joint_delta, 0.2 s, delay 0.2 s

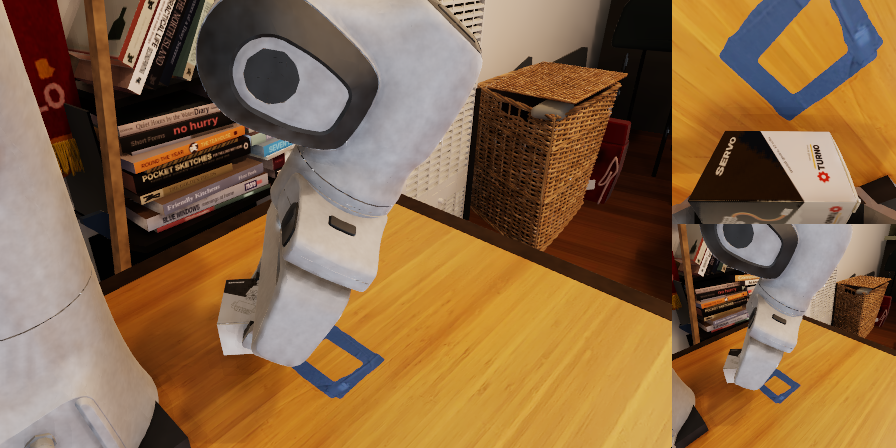R joints -15 3 -5 -174 22 146 46, 167 -42 59, -38 36 -85, -67 -74 -1, 57. Camera -33 -352 374, 58 61 -54, 71 -71 -3

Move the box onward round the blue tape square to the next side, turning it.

R537531559537678496542496
